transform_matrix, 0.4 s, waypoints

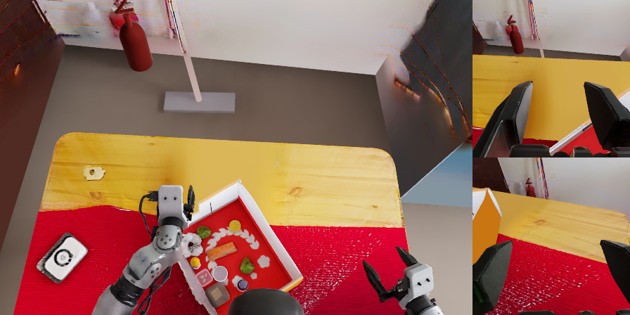R 239 -266 187, 86 43 -29, 42 -90 -10, 82. L 373 201 193, 92 1 -40, 2 -100 1, 48. Camera 40 56 1070, 43 2 -90, 5 -100 1
right matrix: 0.302 0.416 0.858 0.239 0.032 -0.904 0.427 -0.266 0.953 -0.102 -0.286 0.187; gripper: 0.082
left matrix: 0.401 0.016 0.916 0.373 0.012 -1.000 0.012 0.201 0.916 0.006 -0.402 0.193; gripper: 0.048

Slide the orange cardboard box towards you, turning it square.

right matrix: 0.302 0.416 0.858 0.239 0.032 -0.903 0.428 -0.266 0.953 -0.102 -0.286 0.187
left matrix: 0.353 -0.020 0.935 0.368 -0.001 -1.000 -0.022 0.231 0.935 0.007 -0.353 0.199; gripper: 0.049
